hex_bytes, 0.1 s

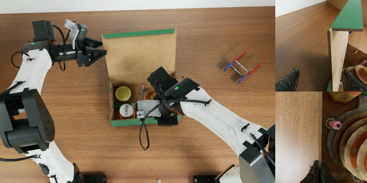R 47 780 207, -24 97 -3, -7 2 100, 2. L -151 676 427, 91 30 30, 40 -35 -85, 54. Camera 867, -3 93 36, 100 3 0

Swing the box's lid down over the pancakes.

800800800800800800FFF7EF85C82C7E27F384ECCE
